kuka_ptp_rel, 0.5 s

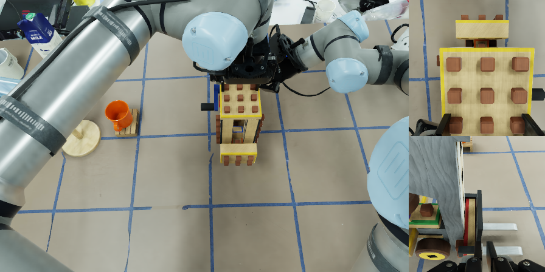R joints 82 -59 93 -118 -46 -100, 662 -143 116, 1 71 -70, 100 -2 0, 10. L joints -119 -120 -62 -89 90 152, 549 -85 267, -1 0 -100, 3 100 0, 78. Camera 177 -20 802, 42 4 -91, -2 -100 -5

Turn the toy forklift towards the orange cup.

R: PTP_REL {A1 -0.79, A2 -1.47, A3 -0.89, A4 3.12, A5 -0.10, A6 -1.10}
R: GRIP(9.4)
L: PTP_REL {A1 0.00, A2 -0.06, A3 0.10, A4 -0.03, A5 0.00, A6 0.00}
L: GRIP(38.0)
